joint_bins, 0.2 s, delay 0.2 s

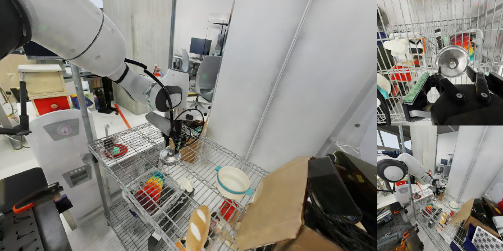R joints 3 61 5 -66 -7 128 9, 754 88 67, 0 -1 -100, 0 100 -1, 63. Camera 374 -325 512, 66 57 -49, 70 -70 12

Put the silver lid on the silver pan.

127 123 129 127 129 124 127 254
